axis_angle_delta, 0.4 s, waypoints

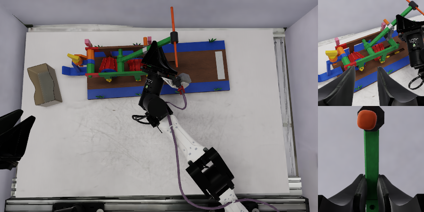R 582 -8 234, 90 -32 30, 3 -64 -77, 14. L 340 264 444, 90 -44 -10, -43 -90 9, 23. Camera 310 -6 841, 13 -1 -99, 0 -100 1

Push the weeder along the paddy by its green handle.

right position: -0.2 1.3 -0.1; rotation: 0.10 0.41 0.91 1.2; gripper: 0.0
left position: 0.0 0.0 0.0; rotation: 0.96 -0.22 -0.19 0.1; gripper: 2.4
